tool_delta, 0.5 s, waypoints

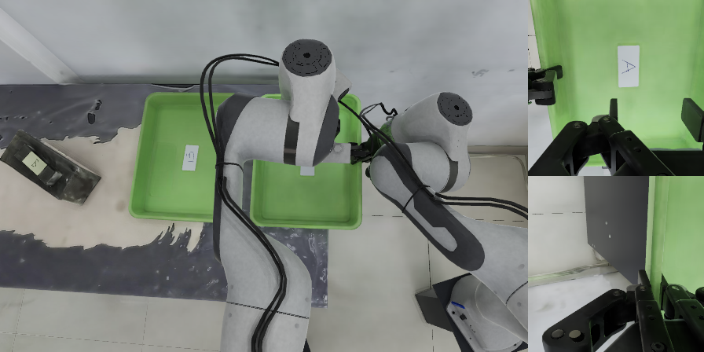R 126 966 293, -38 92 2, -92 -39 5, 10. L -4 824 300, -2 100 0, -100 -2 7, 61. Camera 999, -11 96 26, 99 12 0

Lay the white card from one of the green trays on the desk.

R499500500500500500490 L501492502502500498499
